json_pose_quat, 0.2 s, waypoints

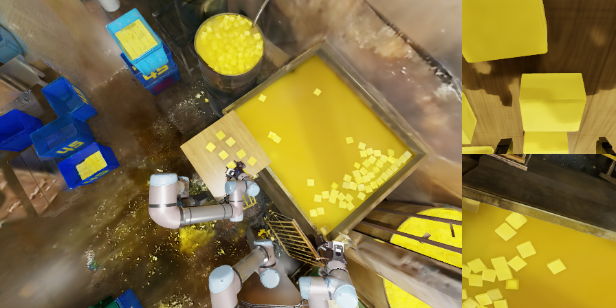R 375 -409 1071, 49 0 -87, 2 100 1, 88. L 434 238 782, 22 67 -71, -95 31 0, 66. Camera 323 160 2077, 13 9 -99, 57 -82 0
{"right": {"position": [0.375, -0.409, 1.071], "rotation": [0.253, 0.012, 0.967, 0.003], "gripper": 0.088}, "left": {"position": [0.434, 0.238, 0.782], "rotation": [0.305, -0.543, 0.750, 0.223], "gripper": 0.066}}

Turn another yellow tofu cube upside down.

{"left": {"position": [0.435, 0.239, 0.763], "rotation": [0.322, -0.538, 0.743, 0.234]}}
